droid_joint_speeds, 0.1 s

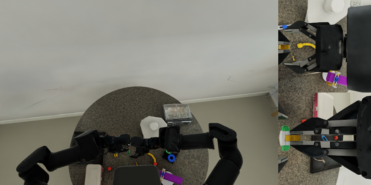R joints -77 -44 111 -119 -57 22 8, 313 25 201, 0 72 -70, 100 0 0, 67. L joints -44 52 -62 -137 33 64 -36, 313 50 246, 0 -56 -83, -100 0 0, 9. Camera 48 -6 1388, 48 -3 -88, -4 -100 1

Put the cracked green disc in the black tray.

[0.06, 0.10, 0.00, 0.09, 0.01, -0.02, -0.04, 0.36, 0.00, 0.00, 0.00, 0.00, 0.00, 0.00, 0.00, 1.00]
